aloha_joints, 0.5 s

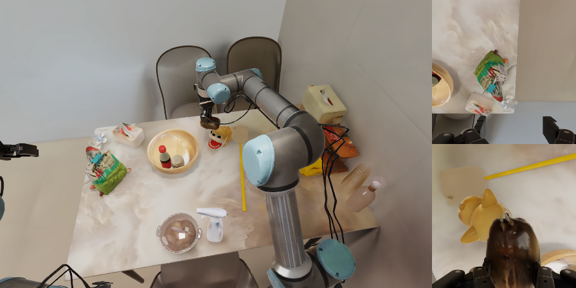R joints 104 -54 63 -100 -90 -52, 686 -112 191, 0 0 -100, -91 41 0, 50. L joints 71 -127 111 -104 -81 -16, 378 477 452, 52 -1 -85, 0 100 -1, 73. Camera -121 -24 1020, 62 -10 -78, -16 -99 0
[1.240, -2.218, 1.935, -1.815, -1.407, -0.282, 0.84, 1.809, -0.935, 1.106, -1.745, -1.570, -0.905, 0.57]

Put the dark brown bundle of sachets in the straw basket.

[1.240, -2.218, 1.935, -1.815, -1.407, -0.282, 0.83, 1.995, -0.860, 1.048, -1.759, -1.576, -1.492, 0.11]
